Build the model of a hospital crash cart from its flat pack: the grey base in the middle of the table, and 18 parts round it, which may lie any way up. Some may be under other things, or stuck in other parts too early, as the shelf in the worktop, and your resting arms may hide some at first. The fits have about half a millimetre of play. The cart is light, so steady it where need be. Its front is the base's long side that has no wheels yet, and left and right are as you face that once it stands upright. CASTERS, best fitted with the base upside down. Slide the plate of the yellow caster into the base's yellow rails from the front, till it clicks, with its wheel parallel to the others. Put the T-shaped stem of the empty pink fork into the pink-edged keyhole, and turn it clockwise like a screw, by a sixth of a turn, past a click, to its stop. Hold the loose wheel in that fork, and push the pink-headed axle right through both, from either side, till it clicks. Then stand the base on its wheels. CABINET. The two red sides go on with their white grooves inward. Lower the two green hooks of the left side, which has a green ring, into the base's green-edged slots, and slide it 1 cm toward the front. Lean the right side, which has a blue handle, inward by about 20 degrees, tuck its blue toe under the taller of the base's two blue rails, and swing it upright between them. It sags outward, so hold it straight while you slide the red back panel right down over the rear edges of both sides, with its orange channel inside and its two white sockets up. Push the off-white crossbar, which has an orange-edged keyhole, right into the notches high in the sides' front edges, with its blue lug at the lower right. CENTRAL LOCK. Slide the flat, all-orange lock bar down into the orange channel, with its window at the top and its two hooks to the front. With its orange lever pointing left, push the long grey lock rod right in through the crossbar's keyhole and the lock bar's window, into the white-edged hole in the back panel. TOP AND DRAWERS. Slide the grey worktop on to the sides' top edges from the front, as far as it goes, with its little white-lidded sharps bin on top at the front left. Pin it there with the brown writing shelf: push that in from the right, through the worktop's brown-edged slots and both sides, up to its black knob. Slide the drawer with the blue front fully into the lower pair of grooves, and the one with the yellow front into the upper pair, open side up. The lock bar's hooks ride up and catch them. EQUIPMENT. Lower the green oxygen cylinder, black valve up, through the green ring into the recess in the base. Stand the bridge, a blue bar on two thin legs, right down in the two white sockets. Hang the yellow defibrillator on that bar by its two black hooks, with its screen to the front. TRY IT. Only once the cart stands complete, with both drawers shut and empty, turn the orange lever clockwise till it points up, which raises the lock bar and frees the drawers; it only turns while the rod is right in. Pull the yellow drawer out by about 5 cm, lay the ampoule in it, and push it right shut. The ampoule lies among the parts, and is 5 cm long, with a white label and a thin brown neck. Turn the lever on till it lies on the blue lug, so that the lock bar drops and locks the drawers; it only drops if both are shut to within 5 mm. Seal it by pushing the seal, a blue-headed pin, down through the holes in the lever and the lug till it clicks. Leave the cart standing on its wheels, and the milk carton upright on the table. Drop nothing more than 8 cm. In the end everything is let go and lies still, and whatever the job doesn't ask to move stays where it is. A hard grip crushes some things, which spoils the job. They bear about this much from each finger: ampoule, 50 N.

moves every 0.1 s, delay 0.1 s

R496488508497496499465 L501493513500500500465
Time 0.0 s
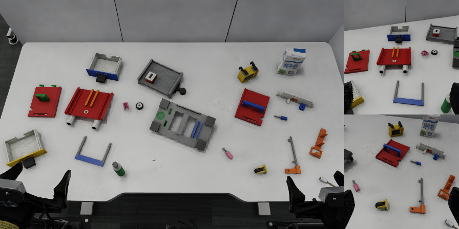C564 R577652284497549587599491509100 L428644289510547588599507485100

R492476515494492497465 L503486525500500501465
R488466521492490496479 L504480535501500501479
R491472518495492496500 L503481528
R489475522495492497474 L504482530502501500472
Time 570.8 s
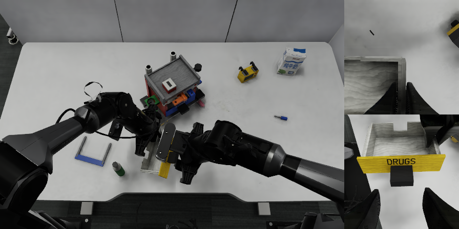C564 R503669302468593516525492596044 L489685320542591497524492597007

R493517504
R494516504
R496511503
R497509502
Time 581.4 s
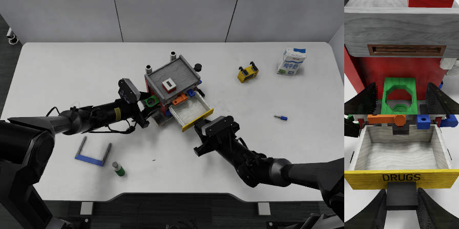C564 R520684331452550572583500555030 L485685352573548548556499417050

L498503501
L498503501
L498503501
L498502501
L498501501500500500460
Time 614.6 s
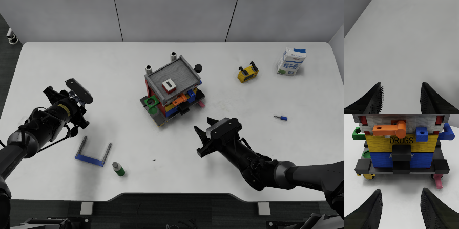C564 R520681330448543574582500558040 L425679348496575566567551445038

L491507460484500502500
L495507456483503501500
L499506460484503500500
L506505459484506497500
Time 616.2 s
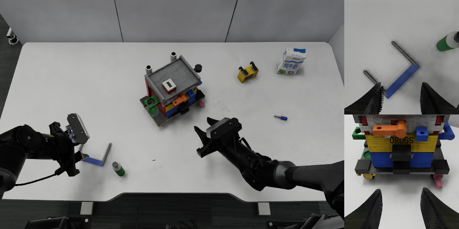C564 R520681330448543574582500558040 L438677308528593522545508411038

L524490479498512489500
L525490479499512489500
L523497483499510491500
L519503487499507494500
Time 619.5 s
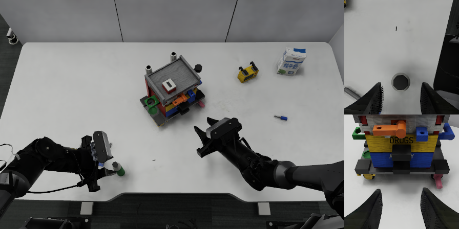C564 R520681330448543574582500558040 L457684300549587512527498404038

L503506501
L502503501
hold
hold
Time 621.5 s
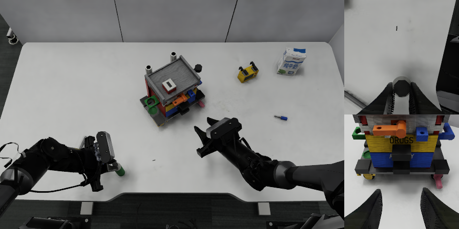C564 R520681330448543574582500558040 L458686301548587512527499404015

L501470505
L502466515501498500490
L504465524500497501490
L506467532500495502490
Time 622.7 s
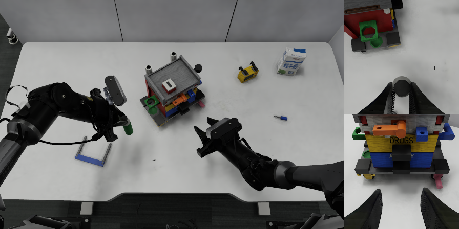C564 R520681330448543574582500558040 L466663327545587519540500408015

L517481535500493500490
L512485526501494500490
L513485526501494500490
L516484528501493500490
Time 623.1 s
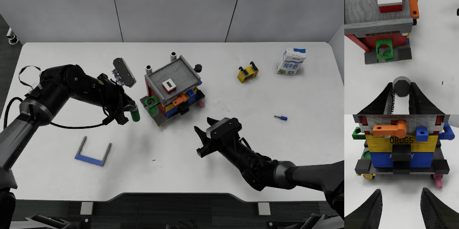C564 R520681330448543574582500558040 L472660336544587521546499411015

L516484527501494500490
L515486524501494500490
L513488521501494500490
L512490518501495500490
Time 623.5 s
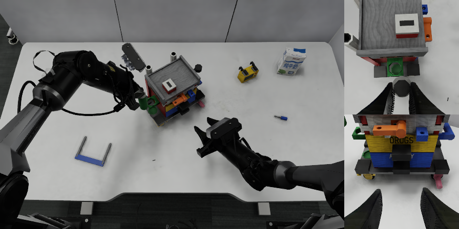C564 R520681330448543574582500558040 L477656344543587524551499414015

L510494515501496500490
L508498512502497500490
L506500511502497500490
L504498510502497499490
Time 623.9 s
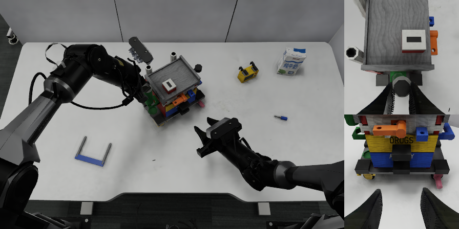C564 R520681330448543574582500558040 L481657348542587525554498416015

L502498509503498499490
L500499507503498499490
L500501506503498500490
L499504504
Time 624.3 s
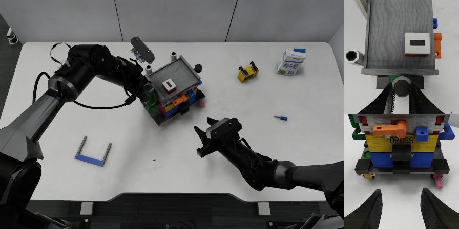C564 R520681330448543574582500558040 L482658350542587526555498417015

L500503503
L499500503
L500498503
L500497503
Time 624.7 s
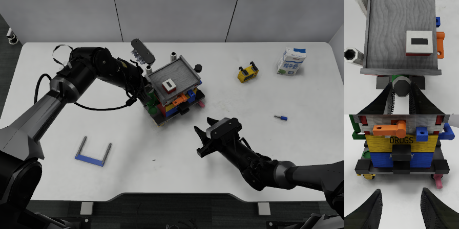C564 R520681330448543574582500558040 L482660350541587526556498417014

L500497503
L499497503
L499497502
L499497502
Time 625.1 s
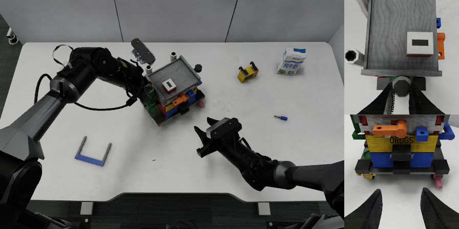C564 R520681330448543574582500558040 L482660350542587527556499417014

L499498501
L499498501
L500498500
L500498500
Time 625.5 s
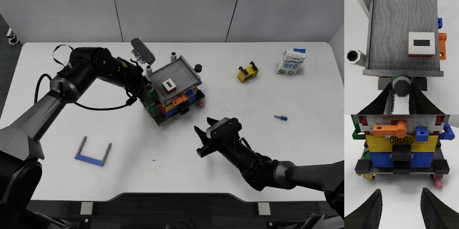C564 R520681330448543574582500558040 L482660350541587527556499417014

L500498500
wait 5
L500500499501501499490
L500501499
L500503499
L501504498501501499490
L500503498
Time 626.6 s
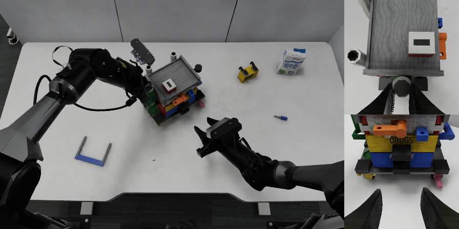C564 R520681330448543574582500558040 L481660350541587528556500417014

L501503499
L501503499
L501503500
L499503500
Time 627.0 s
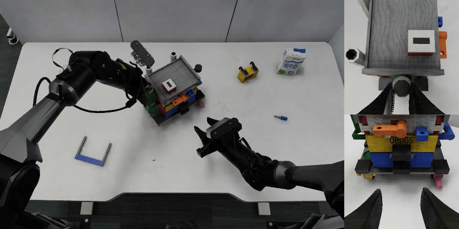C564 R520681330448543574582500558040 L481661350542586529556501417014

L498503501499500500490
L500503500
L502503499
L500503499
L499503498
L498504500
L497504501
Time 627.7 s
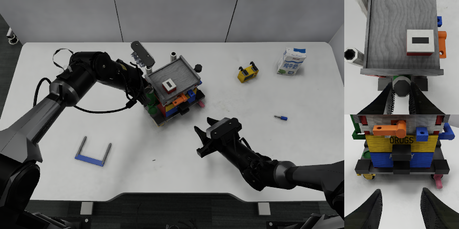C564 R520681330448543574582500558040 L481661350542586529556501417014

L499504501
L500504500
L500505500
L500506500
L500505500
L500505500
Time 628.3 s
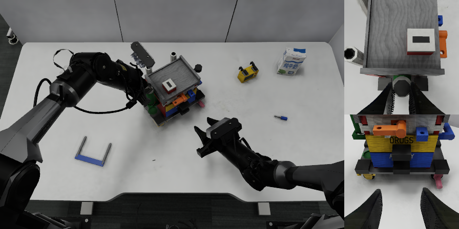C564 R520681330448543574582500558040 L481661350542586529556501417014

L501505500
L501504500
L500504500
L500504500
L500504499
L500504500
L500503500
hold
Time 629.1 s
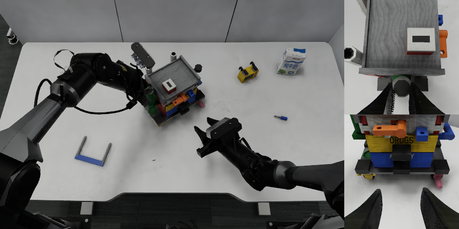C564 R520681330448543574582500558040 L481662350542586529556500417014

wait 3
L500503500
L500506500
L500508500
L500508500
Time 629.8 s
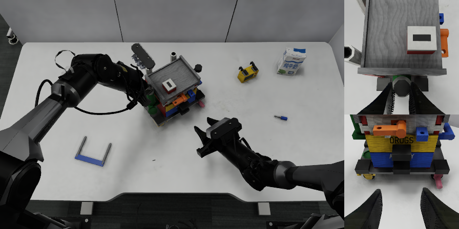C564 R520681330448543574582500558040 L482663350542586528556500417014

L500508500
L500509500
L500509501
L500508501
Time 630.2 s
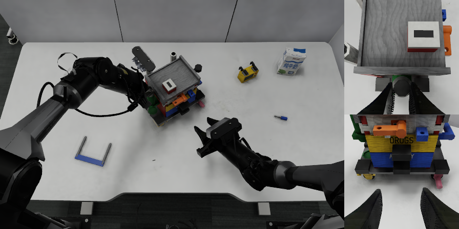C564 R520681330448543574582500558040 L482666350542586528556500417014

L499508501
L499508501
L499508501
L499508501
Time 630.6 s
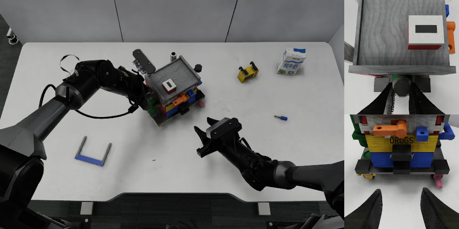C564 R520681330448543574582500558040 L482669350542586528556500417014

L499508501
L499508501
L499509501
L499508501
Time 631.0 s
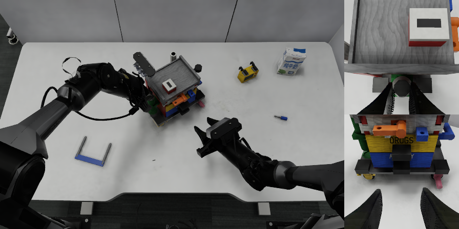C564 R520681330448543574582500558040 L481672350542586528556500417014

L499508501
L499508501
L499508501
L499507501
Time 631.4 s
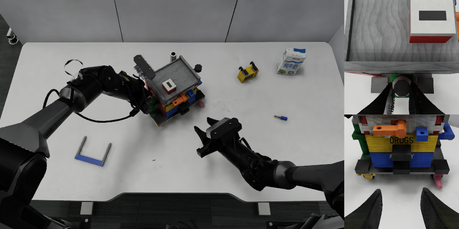C564 R520681330448543574582500558040 L481675350542586528556500417014

L499506500
L499505500
L499505499
L499505499500501501490
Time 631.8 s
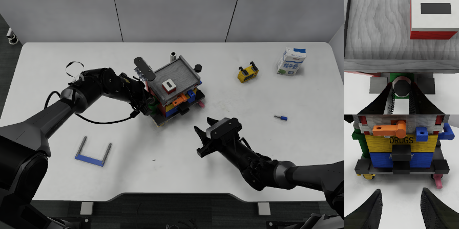C564 R520681330448543574582500558040 L481676350542586528556500417014

L499503499
L499502500
hold
hold
L499502500
L499502500
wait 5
L499501500500500500514
L499501500500500500513
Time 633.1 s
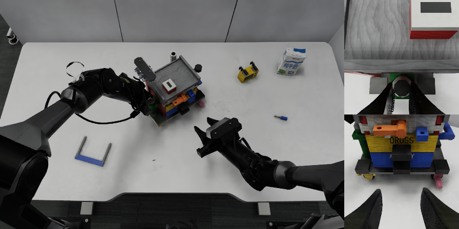C564 R520681330448543574582500558040 L482677350542586528555500417015

L499501499500500500510
L500497500
L500496500
L500496500
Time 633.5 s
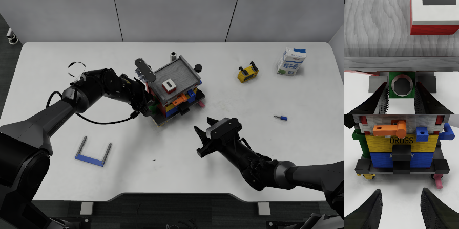C564 R520681330448543574582500558040 L481678350541587527555500416026

R493513499493497497500 L496488497
R487526497487494493500 L493479494
R484536496482493490500 L489472487503497499500
R487541497480493487500 L486471481505495499500
R492541498480494485495 L483473474508491497500
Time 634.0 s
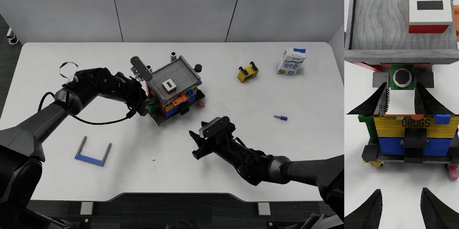C564 R516688328446555564578503563040 L479673348542586530556502417026

R495540499481495484495 L481475470511488495500
R498528500487497488500 L488482479509490495500
R487523501491495489500 L496488491506494497500
R475521502493492489500 L501493499503498498500
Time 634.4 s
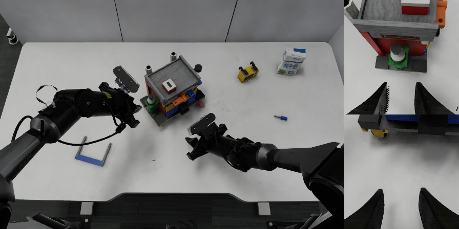C564 R514698327453573549574504567036 L473666339541582541564506423026

R478516502495493492500 L502495501
R472510499497492495500 L502496501
R466506497499491497500 L502496501
R469504498500492498500 L502496501
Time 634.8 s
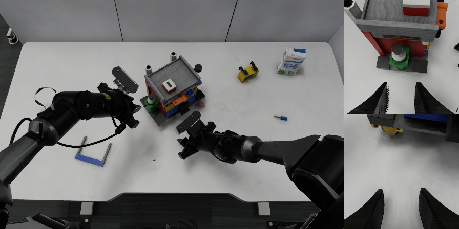C564 R506702328455579541569501573036 L473666339541581542565507424026

R466502496502492500500 L502497500
R464500495502492502500 L502498500
R468500495502493502500
R465498493502493503500
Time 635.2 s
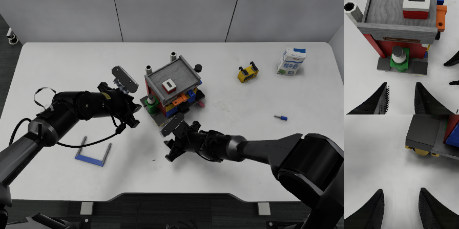C564 R495702327451578538561500579036 L473665339541580543565507424026

R462497491503492504500
R461496490503492504500
R459494488503491505500
R457493486503491506500
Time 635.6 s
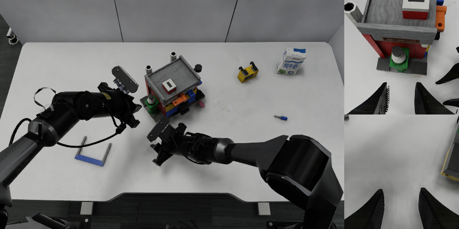C564 R484701324445576536555500584036 L473665339541580543565507424026

R455492484503491507500
R467494488503493506500
R468494486503493506500
R465494484503492506500
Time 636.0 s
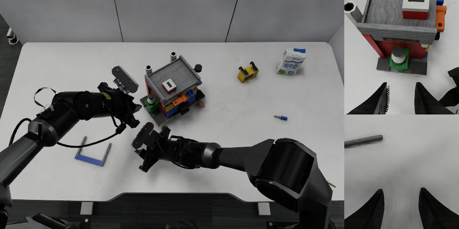C564 R473700319439572533547500588036 L473665339541580543565507424026

R465494484502493506500
R464493481502492506500
R463492479502492507500
R463493479502492507500
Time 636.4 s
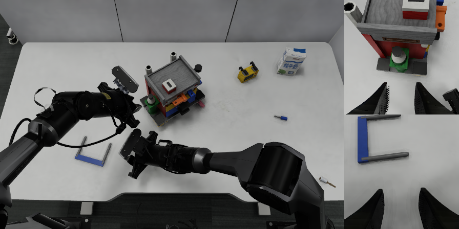C564 R463698314432568529539500592036 L473665339541580543565507424026

R465494480502492506500
R470496484501493505500
R475501490501496504500
R479503495500497503500
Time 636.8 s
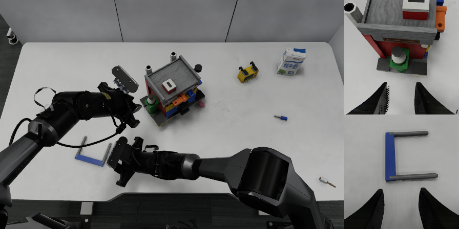C564 R453697308427564525532500595036 L473665339541580543565507424026

R482505498501498503500
R485504499
R486504499
R487503499
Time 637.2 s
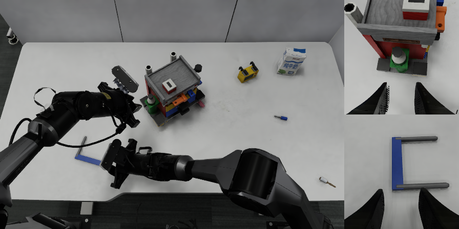C564 R449699307426563524530500595036 L473665339541580543565507424026

R487502499
R487502499
R490502500
R493502500
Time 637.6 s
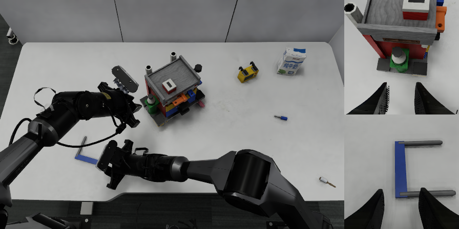C564 R446700307425562523530500596036 L473665339541580543565507424026

R496502500
R497501500
R497501500
R497501500
R497501500
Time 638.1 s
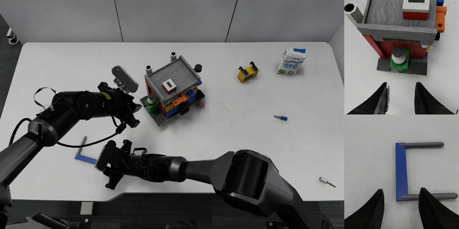C564 R445700307425561523530500596036 L473665339541580543565507424026

hold
hold
hold
hold
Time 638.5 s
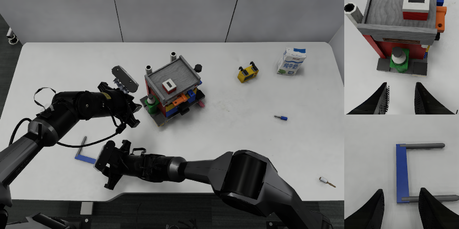C564 R444700307424561523530500596036 L473665339541580543565507424026

hold
R494505502500499500500
R489508503
R488511504
R493508503
R494507503
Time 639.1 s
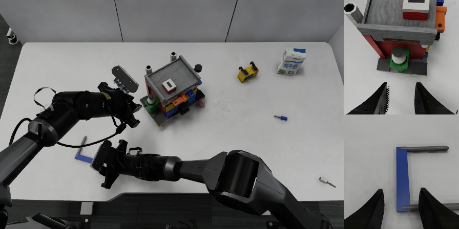C564 R441703308424561523529500596036 L473665339541580543565507424026

R494505503
R493505503
R493506503
R494506502
